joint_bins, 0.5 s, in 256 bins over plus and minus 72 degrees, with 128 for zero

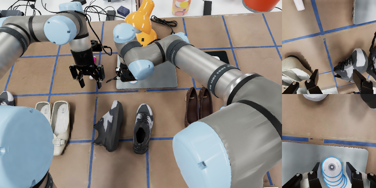R joints 116 -49 76 -117 -91 -159, 602 61 39, 0 0 -100, -10 100 0, 57. L joints -90 -119 -82 -101 88 12, 516 230 131, -52 -3 -85, -17 -98 14, 74. Camera 161 -1 815, 42 3 -91, -2 -100 -4

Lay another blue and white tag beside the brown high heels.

128 129 130 125 128 120 165 128 128 128 128 128 128 214
